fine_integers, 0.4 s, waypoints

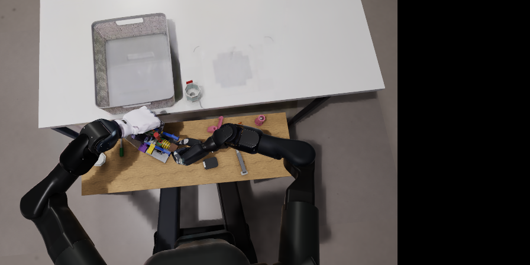R 394 37 47, 42 52 -74, -84 53 -11, 28, tips -55 90 160, -59 137 172, -48 91 112, -66 101 104, -85 106 97. L 425 82 162, -24 -18 -95, 55 -83 2, 15, tips -5 98 162, -6 142 168, 13 109 112, 26 107 111, 47 108 113. Camera 208 -24 1061, 22 -3 -97, -16 -99 -1
39385,3732,4667,-12189,21071,3358,2775,-5457,8959,15971,-5901,13736,17206,-4804,9069,11199,-6582,10062,10393,-8452,10573,9658,42506,8223,16163,28830,8601,-4293,1462,-451,9838,16170,-568,14217,16814,1266,10914,11244,2639,10653,11105,4680,10843,11334

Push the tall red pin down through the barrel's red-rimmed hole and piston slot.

39429,3822,4663,-12151,21102,3331,0,-5459,8939,15979,-5898,13676,17194,-4798,9071,11190,-6582,10062,10393,-8452,10573,9658,42527,8252,15176,28790,8692,-4141,0,-452,9805,16179,-568,14202,16809,1265,10916,11238,2639,10653,11105,4680,10843,11334
